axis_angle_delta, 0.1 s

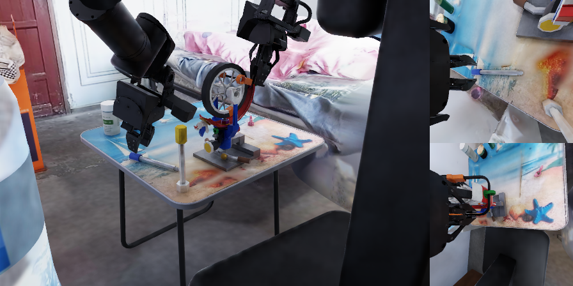R 292 -55 219, 0 36 -93, -100 3 1, 5. L 476 195 51, 26 10 -96, -34 94 1, 33. Camera -349 657 461, 69 -61 -40, -66 -75 0

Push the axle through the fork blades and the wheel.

right gripper: 0.0
left position: 0.4 0.2 0.0; rotation: 0.97 0.12 0.20 0.1; gripper: 3.4
